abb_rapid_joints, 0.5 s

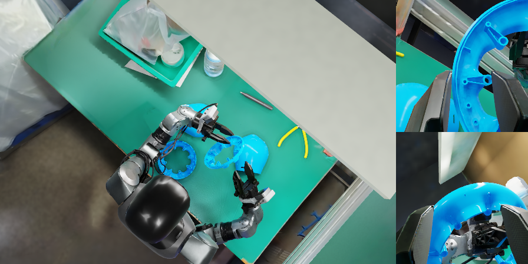R joints -19 3 -39 -22 39 57 76, 253 -105 229, 49 73 48, 81 -17 -56, 51. L joints -44 13 4 12 -25 43 -69, 315 -18 168, 16 -98 11, -88 -9 47, 29. Camera 153 -15 1171, 11 9 -99, 62 -79 0
T_ROB_R: MoveAbsJ [-19.4,3.1,-39.1,-22.1,39.1,56.9,76.1], vmax, fine, tool0;
T_ROB_R: g_MoveTo 50.7;
T_ROB_L: MoveAbsJ [-43.8,13.3,4.2,11.7,-25.3,43.0,-69.5], vmax, fine, tool0;
T_ROB_L: g_MoveTo 29.4;

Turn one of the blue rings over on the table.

T_ROB_R: MoveAbsJ [-15.6,5.7,-31.1,-19.7,44.3,50.6,76.2], vmax, fine, tool0;
T_ROB_R: g_MoveTo 50.1;
T_ROB_L: MoveAbsJ [-49.5,6.8,9.3,22.3,-28.6,39.2,-69.0], vmax, fine, tool0;
T_ROB_L: g_MoveTo 0.0;
